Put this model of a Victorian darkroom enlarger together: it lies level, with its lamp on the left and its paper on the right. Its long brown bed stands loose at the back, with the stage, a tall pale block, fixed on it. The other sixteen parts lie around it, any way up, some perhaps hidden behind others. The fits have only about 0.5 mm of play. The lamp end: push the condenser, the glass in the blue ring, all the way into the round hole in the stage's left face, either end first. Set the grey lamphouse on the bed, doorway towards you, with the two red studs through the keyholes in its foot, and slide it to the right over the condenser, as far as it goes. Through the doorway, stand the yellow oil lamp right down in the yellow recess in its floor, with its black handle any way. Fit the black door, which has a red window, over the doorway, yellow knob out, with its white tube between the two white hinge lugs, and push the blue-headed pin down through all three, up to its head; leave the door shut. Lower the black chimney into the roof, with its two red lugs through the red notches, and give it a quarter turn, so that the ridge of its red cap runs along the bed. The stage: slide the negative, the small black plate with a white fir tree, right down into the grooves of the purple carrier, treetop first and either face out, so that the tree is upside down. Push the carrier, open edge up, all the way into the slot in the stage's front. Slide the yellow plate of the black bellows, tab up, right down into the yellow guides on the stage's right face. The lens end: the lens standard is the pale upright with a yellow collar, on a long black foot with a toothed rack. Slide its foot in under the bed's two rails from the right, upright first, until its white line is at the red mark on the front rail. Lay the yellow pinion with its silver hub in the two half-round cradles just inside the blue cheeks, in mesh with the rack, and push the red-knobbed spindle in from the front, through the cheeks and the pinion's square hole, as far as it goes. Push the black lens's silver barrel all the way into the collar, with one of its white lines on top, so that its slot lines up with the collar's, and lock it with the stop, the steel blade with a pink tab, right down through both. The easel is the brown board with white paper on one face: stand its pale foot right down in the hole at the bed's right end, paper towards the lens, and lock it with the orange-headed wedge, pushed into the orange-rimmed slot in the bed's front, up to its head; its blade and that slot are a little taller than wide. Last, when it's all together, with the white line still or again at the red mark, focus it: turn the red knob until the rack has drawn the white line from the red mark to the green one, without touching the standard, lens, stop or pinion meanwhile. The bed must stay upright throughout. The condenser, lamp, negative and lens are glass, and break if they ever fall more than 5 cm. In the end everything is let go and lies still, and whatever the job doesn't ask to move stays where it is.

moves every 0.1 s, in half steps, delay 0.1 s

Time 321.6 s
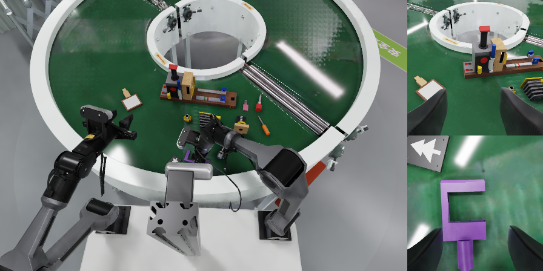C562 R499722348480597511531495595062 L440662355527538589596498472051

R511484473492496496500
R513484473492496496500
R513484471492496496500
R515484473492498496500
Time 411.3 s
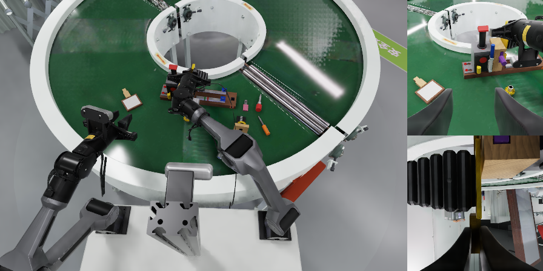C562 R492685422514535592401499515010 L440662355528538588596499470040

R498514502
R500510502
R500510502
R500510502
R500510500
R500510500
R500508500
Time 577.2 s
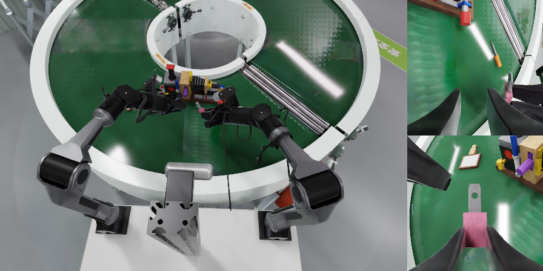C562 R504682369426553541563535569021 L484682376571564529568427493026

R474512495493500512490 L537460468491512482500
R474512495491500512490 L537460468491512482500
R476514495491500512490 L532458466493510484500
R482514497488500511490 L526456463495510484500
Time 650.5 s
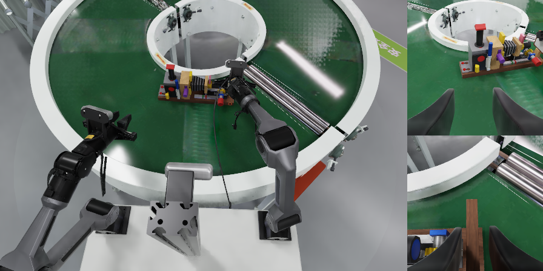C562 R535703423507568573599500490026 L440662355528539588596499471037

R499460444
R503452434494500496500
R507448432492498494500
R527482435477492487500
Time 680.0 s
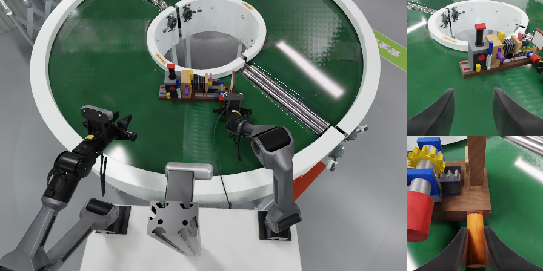C562 R534727412504556583600500496016 L440662355528539588596499471037

hold
hold
hold
hold
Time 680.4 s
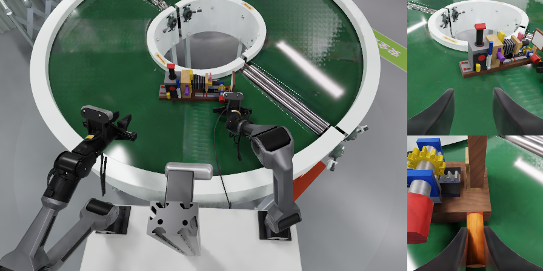C562 R534727412504556583600500496016 L440662355528539588596499471037

R500500500500500500490
R500498498500502502490
R500498498500502502514
R500498498500500502514
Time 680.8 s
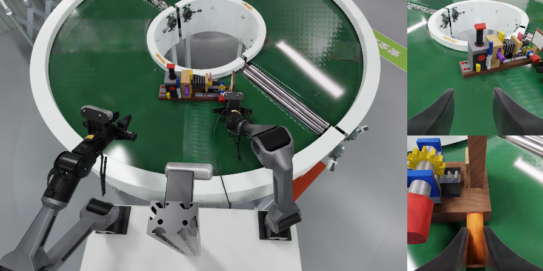C562 R535728412504556583600500496017 L440662355528539588596499471037

R500498498500500502509
hold
R500496500
hold
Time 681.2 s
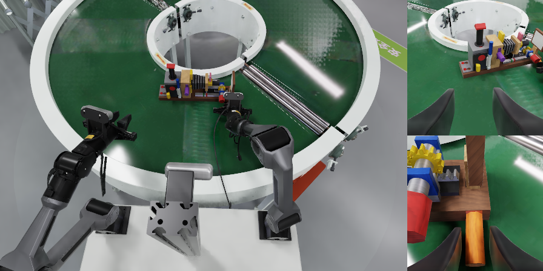C562 R535728412504556583600500495027 L440662355528539588596499471037

R500496500
hold
hold
R500496500
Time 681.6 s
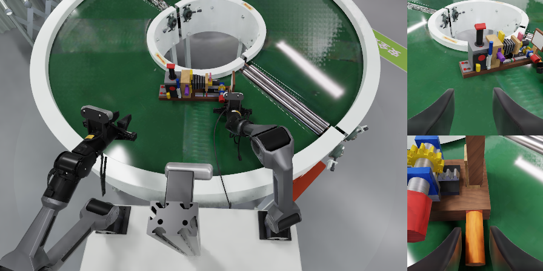C562 R535728412503556583600500496027 L440662355528539588596499471037

R500496500
R500496500
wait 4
R500498496 L498502500496498496500
R500496490 L496502500494496492500
R499494488 L501502512485494485500
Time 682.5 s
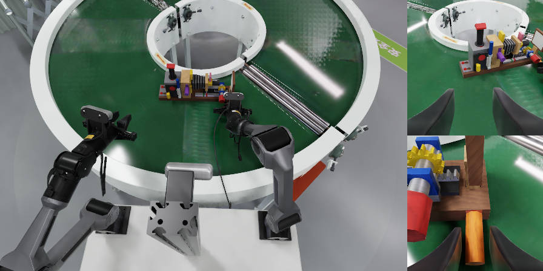C562 R535728412503556583600501496027 L440663355527539588596498471037

R497492488 L505504524481492479500
R495490486 L510506542475490473494
R495490486 L513510553469488469494
R495488482 L513512563466484466493
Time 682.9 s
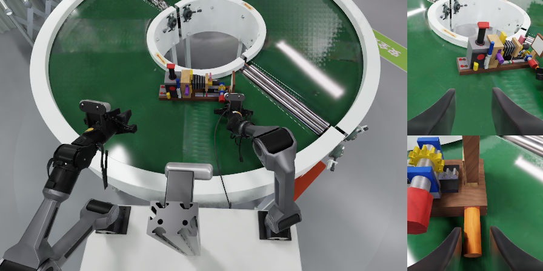C562 R535726409503556583600501496027 L440662360527544585596485477033

R495486478 L515514567466484466495
R497484476 L513518571466482466494
R499486474 L514522573466482466500
R499486478 L511524572466480468494
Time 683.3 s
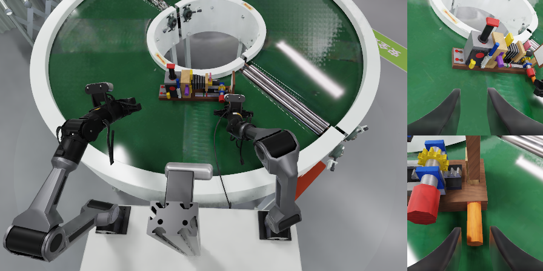C562 R535723406503556583600502496027 L442666373528556578593466491025

R501486480 L511526572468480467500
R499492488 L508518544479486477500
R502490494506500496500 L508520542479488477500
R504488496508500494500 L508520550477486473500
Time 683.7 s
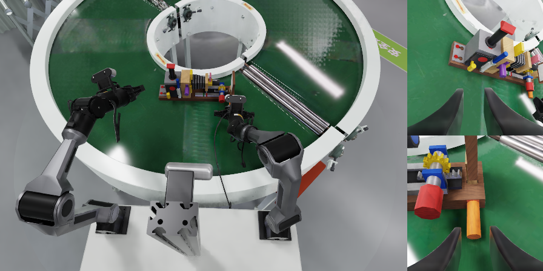C562 R535720403503556583600502495027 L443671385528563572588453508021

R504492498508500496500 L508514538481488477500
R502488500510500496500 L508520538479486477493
R502486500510500498500 L506524544477484475493
R502488500508500498500 L508516534481488477500
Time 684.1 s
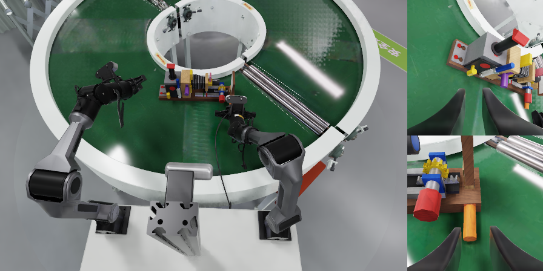C562 R536718403504552585600500495027 L443676395528568567581446521016

R500486504510500498500 L506520534481486475500
R500484506512500495500 L508524538479486473500
R500488506510500496500 L509514528483488477500
R498486510512500497500 L509518528481486475494
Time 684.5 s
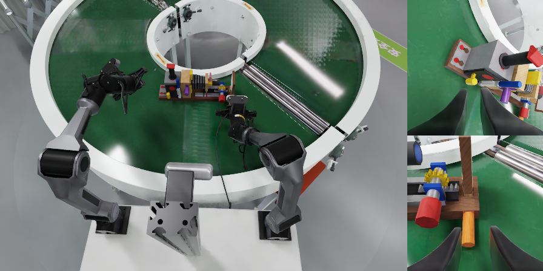C562 R536716403504548588600500495027 L443684404530573562572440535014

R497484514514500497500 L510522532479484473495
R497486514512500497500 L511510520483488477500
R497488514512500495500 L511516520481488475500
R495486518514500495500 L511518523479486471500
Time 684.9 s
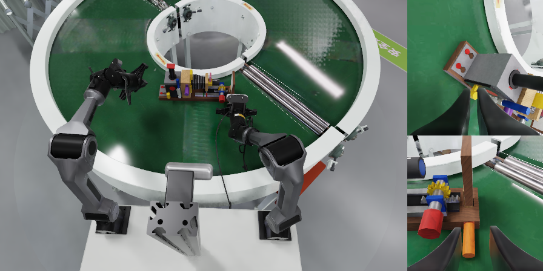C562 R536713405504543590600500496027 L443693412532576556562438548009

R495488516512500497500 L513504515485488475500
R495488518514500497500 L515508513481486473500
R493486520514500497500 L517512517479484471500
R495486522516500497500 L521518523476482465491
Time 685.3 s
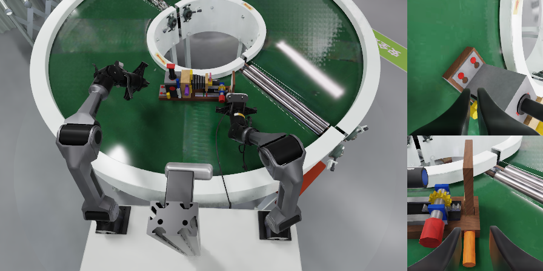C562 R536711406504538592600499496027 L443702419535578552550438560009

R495486524516500499500 L523522521474480463491
R495486524516500499500 L527516515472480461500
R495484522516500499500 L529504511474482463500
R499486518512500497500 L528482499483488471500
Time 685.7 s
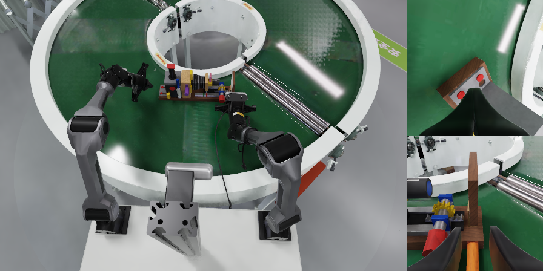C562 R535709409503533594600500497027 L445715426540580545531442575000

R501490518510502498500 L530472493485490473500
R501494518510502498500 L534466490485492473500
R501494516510502500500 L534462490485492471500
R503496514508502500500 L529456487489496477500
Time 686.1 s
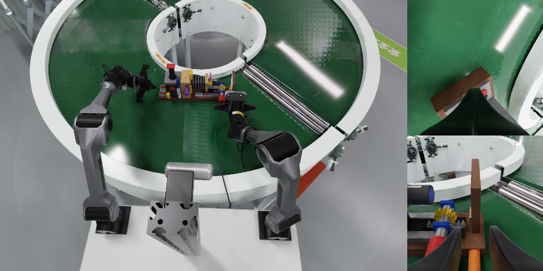C562 R535708410502530595600499498027 L446721429544580542518447583000

R503494514508502500500 L531450482491498478500
R503494514508502498500 L531444482491498478500
R503494516508502498500 L533442482491498478500
R503494516508502500500 L533442482491498478500
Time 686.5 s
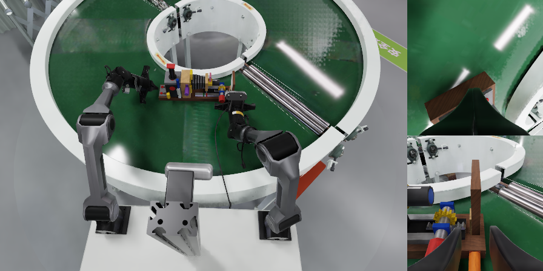C562 R535708411502529596600499498027 L448725431547579540510451586000

R503494516508502500500 L533442482491500478500
R501494518510502500500 L533440484491500478500
R501494516510502500500 L531436482493502480500
R503494514508502500500 L527432479497504484500
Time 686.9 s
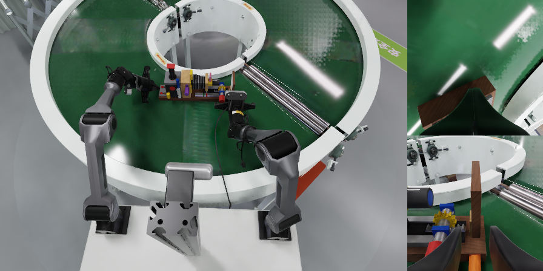C562 R535709412502528596600500498027 L450727432549578538504454589000

R502492510508502500500 L525428477499506486500
R502492510508502498500 L525428475499506488500
R502492510506502498500 L523428475499506488500
R502494510506502498500 L523428475499506488500
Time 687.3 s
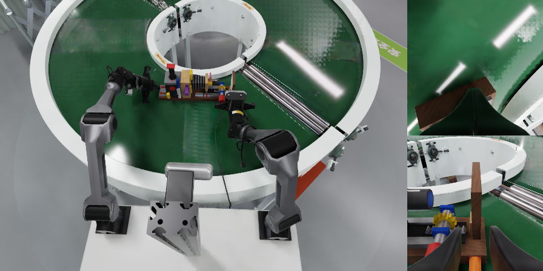C562 R535708412502527596600500498027 L450727432550578537502455589000

R502494506 L519434479502506490500
R502496504 L515448483502506494500
R500496502 L509472488
L504494492
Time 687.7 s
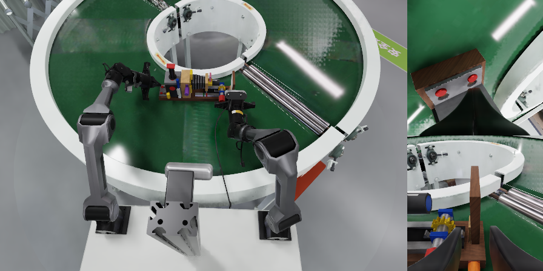C562 R535708413503525597600499498027 L452718430554575537502454589000

L502502496
L502504498
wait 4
R501502512 L504510500
R501506522 L508518498
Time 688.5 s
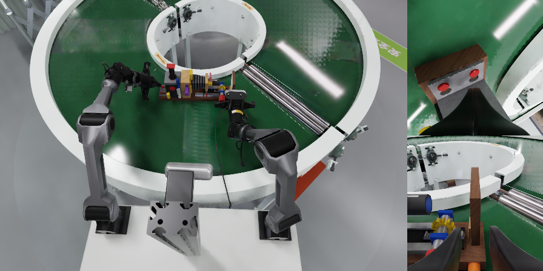C562 R535708414503524597600499498027 L453718429555575536503455589000

R501506522 L508518500
R501508520 L508516502
R499510518 L506514504
R499510516 L506516506502500502500
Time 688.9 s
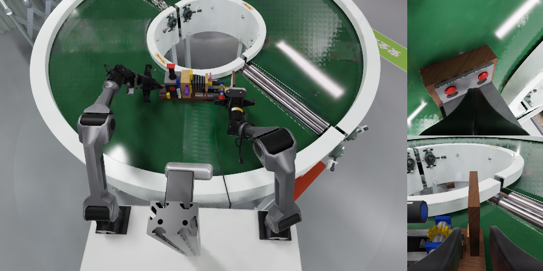C562 R535708417503523597600500497027 L454721428555576535503457590000

R499508516 L504514506
R499508516 L502514506
R499506512 L498514506
R498504506 L498518506
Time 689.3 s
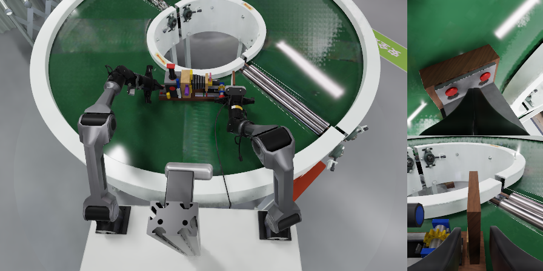C562 R535709420503524597600500497027 L455722428555576535503456590000

L498520504
L498520504
L498516504
L498512506
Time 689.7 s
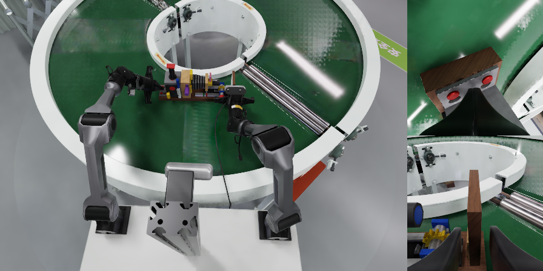C562 R535710421503524597600499497027 L455723428555576535503456590000

L498512506
R500496500500500500472 L498512504
R500496500500500500472 L498508504
R500496500500500500487 L500504504
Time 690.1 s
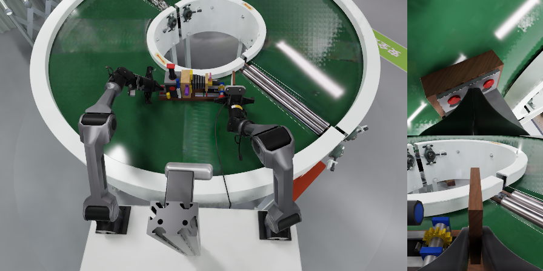C562 R535710421503525597600499498011 L455724429555576536503456590000

R500496500500500500491 L500504502
R502498500500500502491 L500504500
R500498500500500502491
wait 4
L502502496
L506502490
L507504486
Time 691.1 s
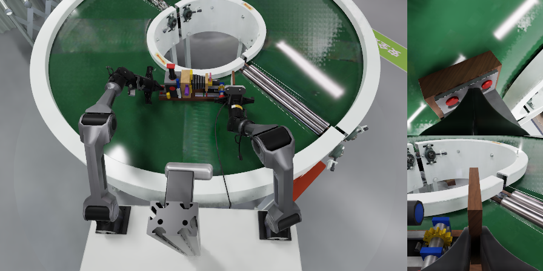C562 R535710421502525597600499498009 L455724429555575536503455589000

L509504482
R500498496 L509504480
R500500494 L507506478
R500500490 L507506476
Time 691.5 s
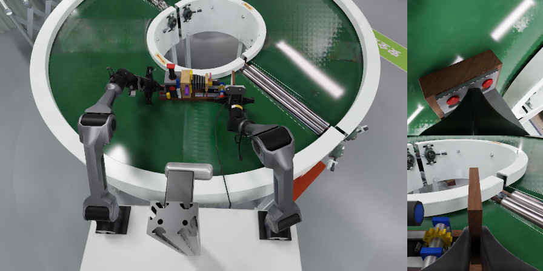C562 R535710421502525597600499498009 L455724428554575538502454589000

R499502484 L505506474
R499502480 L505506470494504500500
R497502476 L504506468494504500500
R497502474 L504506466
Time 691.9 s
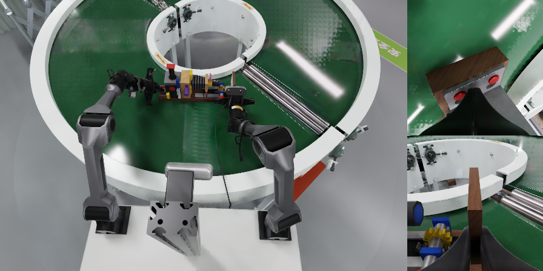C562 R535710419502526597600501498010 L455724426554575538502454589000

R499502472 L502508466
R499502474 L502508464494502500500
R499502474 L502508464494504500500
R497502480 L502510468494504500500
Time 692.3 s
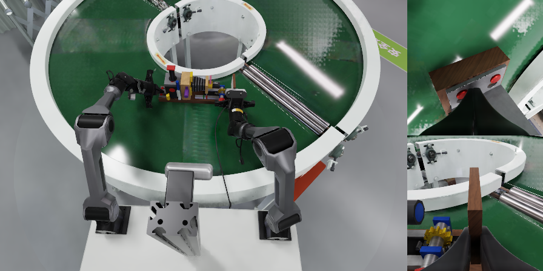C562 R535710416502526597600500498010 L455723424554575539501453588000

R499502480 L502510468494504500500
R499502480 L502510468494504500500
R499502480 L502510468492504500500
R497502482 L503512470492504500500
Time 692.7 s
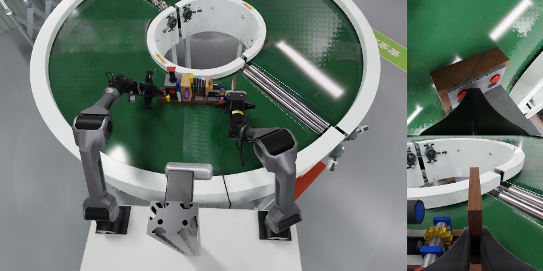C562 R536710414502526597600500497009 L455723422554574540501452588000

R497502486 L503512474492504500500
R497502488 L503512476492504500500
R498502490 L503512478492504498500
R496502490 L503510478494504500500
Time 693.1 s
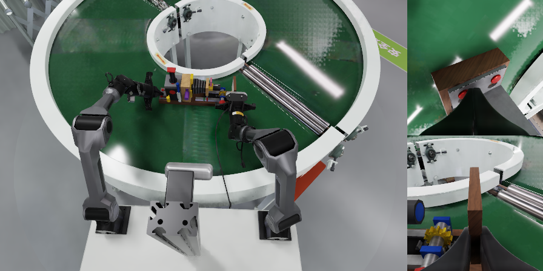C562 R536710413503526597600500497009 L455723421554574540501452588000

R496502492 L503512478494506500500
R498502492 L503512478492504500500
R496502494 L505510482492504498500
R496502496 L505510484492504498500
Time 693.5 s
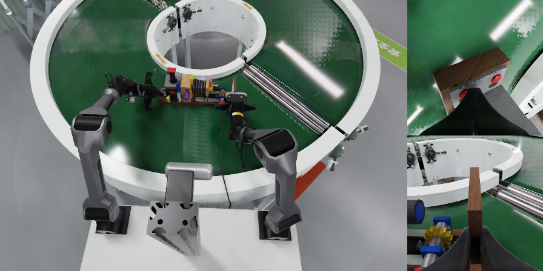C562 R536710412503525597600500497009 L455723421554575540501452588000

R496500498 L503510484494504500500
L505510488494504500500
L506510490
L506508494
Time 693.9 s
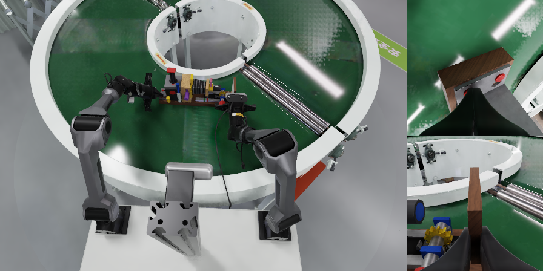C562 R536710412503525597600500497009 L455723419554575538502454589000

L506506498
L504504504
L504504504
L504504504
L504504504
L504504504
L504502504
L504502502
L504502504
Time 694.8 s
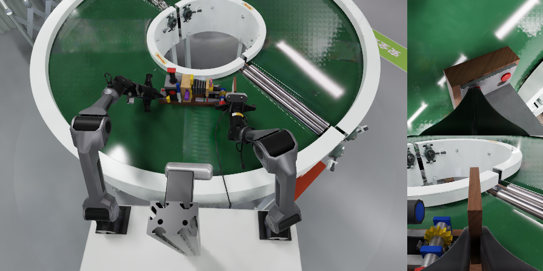C562 R536710412503525597600500497009 L455724418555576536503455589000

L504502504
L504502502
R498500500498500498514 L504496502
R498500500498500498509 L504490504
R500502500500500500505 L504488504
R512506503498504504506 L504490502
R512506503498504504507 L504490502
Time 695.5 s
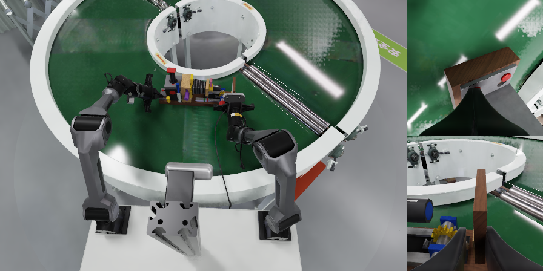C562 R534709411502525597600498499020 L455724418554576536503456590000

R510506504 L504490504
R508506502 L504490502
R508504502 L504490502
R508504502 L502490504
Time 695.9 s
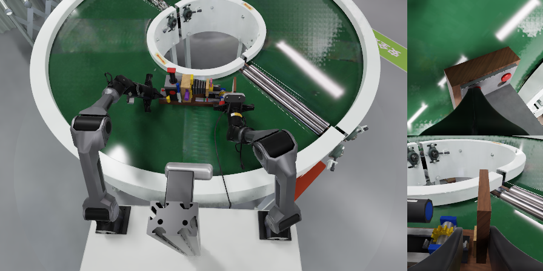C562 R534709411502525597600498498025 L455724418554576536503456590000

R506504502 L502492502
R504504502 L502492504
L500492506
L500492506
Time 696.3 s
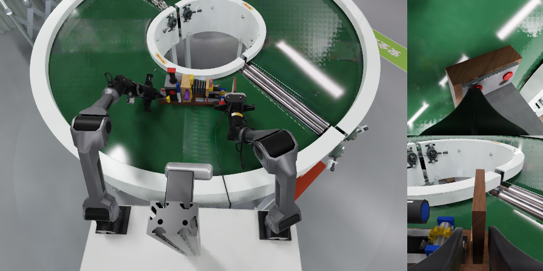C562 R535710411503525597600499498025 L455724418554576535503456590000

L500492506
L498492506
L498494506
L498494506
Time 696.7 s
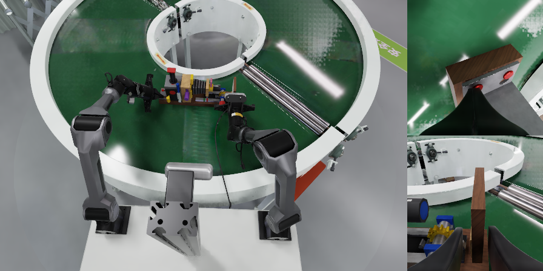C562 R535710411503525597600499498025 L456723418555576535504456590000

L498494506
L498496504
L498496502
L498496502
L498496502
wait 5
R500498494 L490488494
R499496488 L479478485498500500500
R501496482 L467458474500502502500
R499494478 L450440466502502504500
R499492482 L453456472502500506500
R499488478 L457464474509506516500
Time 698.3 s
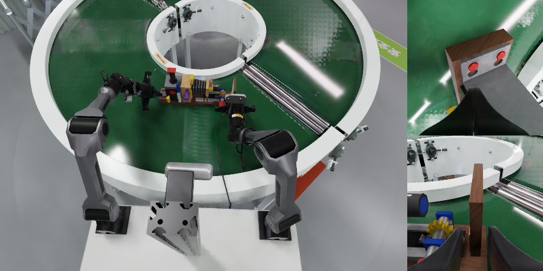C562 R535711410503526596600499498025 L454716415556575535505455589000

R499486472 L461468472517514525500
R498486466 L463464470523520531500
R498486462 L463460470528522533500
R498484460502502498500 L465458472532520533500
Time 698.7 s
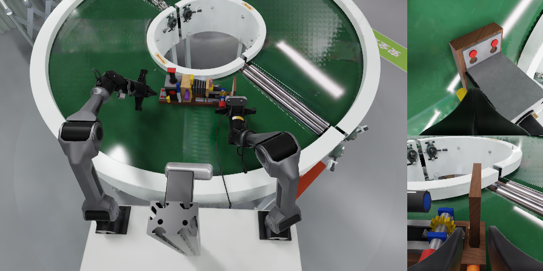C562 R535709406503526596600499498025 L451708410551577537517448584000

R498482460 L463458472532520535500
R498482458500504494500 L465458472532520535500
R498482458499506488500 L465458470534520534500
R500486458497508486500 L466458468534518534500
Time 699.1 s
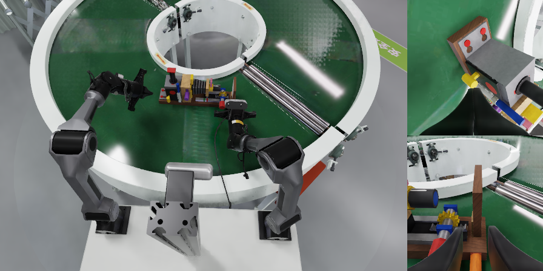C562 R534706400504526596600499496025 L448699404546577544536439570000

R500488460497508484500 L466460468534518536500
R499492470495508482500 L466460466534518536500
R497496478493506480500 L466462466534518536500
R495500482491506478505 L466464466534518536500
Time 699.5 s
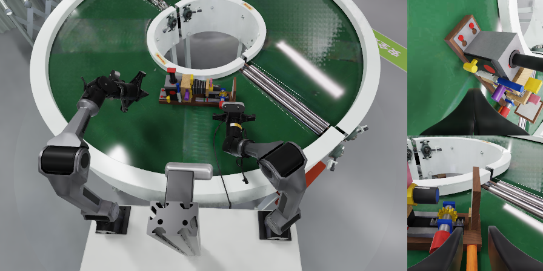C562 R534704395510527596599492492025 L447690397541575552554434553000

R491498484491506478505 L468466465536516536500
R484502491491504478505 L468468463536516536500
R476506499491504478500 L470470463536516538500
R468512502491502478500 L470472465536516538500
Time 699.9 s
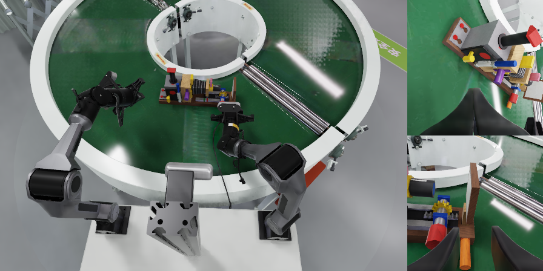C562 R533703393517530594598483488031 L446681387537571560569436533000

R466520502487500479500 L470474467536514538500
R464528504485498479505 L470478467536514540500
R464530506485498479505 L471480469536514540500
R462534508485496477500 L471482471536512540500
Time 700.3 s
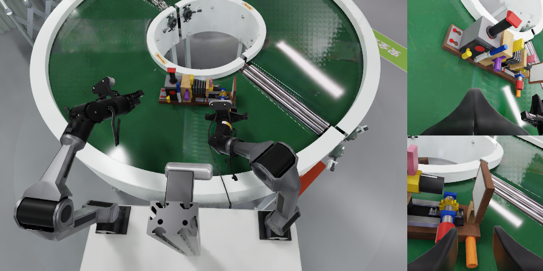C562 R528704394522534592596474486035 L445674376534565568581443513000

R460536508485496479500 L473484475536512540500
R462538508485494479500 L473486479536512540500
R466536510485494481500 L475486481536512540500
R476534509487494483500 L475484485538512542500
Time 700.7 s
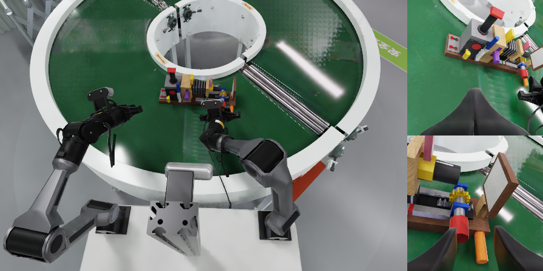C562 R524709396527538589593465487036 L444670366533558575590457494000

R482532511487494485500 L477484489538510542500
R486524507491494488500 L478492507527504531500
R486520507492494490500 L480492511527504531500
R488520507494494492500 L483490513527504531500
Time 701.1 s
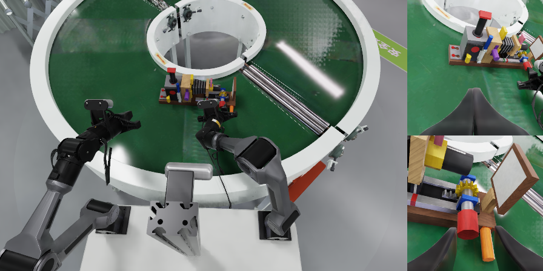C562 R522713398529541586591459489036 L443667359531551580594472481000

R490518506494492492500 L485490513525504529500
R492516508496492492500 L485490517525502527500
R494512508496492494500 L485490521523502525500
R494510508496492494500 L487490523521502523500
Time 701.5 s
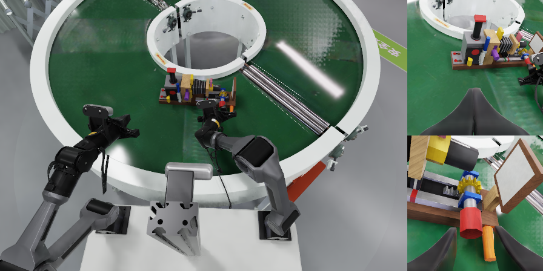C562 R522715399531542585589457489036 L442665355531546583595483474000

R492508506496492496500 L487492527519500521500
R490510508496492496500 L489492527517500519500
R490512508496492496500 L487494525517500519500
R492514508496490496500 L489494525515498517500
